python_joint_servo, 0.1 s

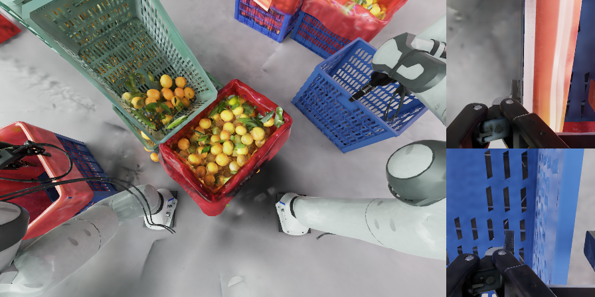R joints -2 2 -23 -112 0 116 -61, 526 -617 310, 2 -2 -100, -62 79 -3, 60. L joints 24 -19 40 -130 15 115 11, 179 823 309, -1 2 -100, -72 70 2, 59. Camera 67 -2 915, 29 3 -96, 3 -100 -2
right.servo_j([-0.028, 0.038, -0.393, -1.956, 0.000, 2.019, -1.066])
right.gripper.move(0.060)
left.servo_j([0.420, -0.339, 0.697, -2.274, 0.259, 2.002, 0.197])
left.gripper.move(0.059)

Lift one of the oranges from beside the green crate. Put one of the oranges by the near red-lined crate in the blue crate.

right.servo_j([-0.025, 0.011, -0.390, -1.874, -0.010, 1.898, -1.055])
left.servo_j([0.417, -0.373, 0.663, -2.184, 0.255, 1.873, 0.183])
left.gripper.move(0.060)
